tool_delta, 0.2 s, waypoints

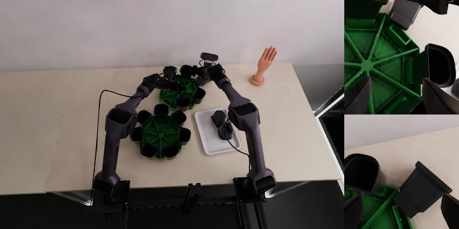R 161 884 784, -13 76 63, 98 21 -5, 89. L 35 887 683, 58 73 38, 78 -36 -51, 62. Camera 1010, -1 86 50, 100 1 0

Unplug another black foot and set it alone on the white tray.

R496509510496500515501 L517520458496511514501
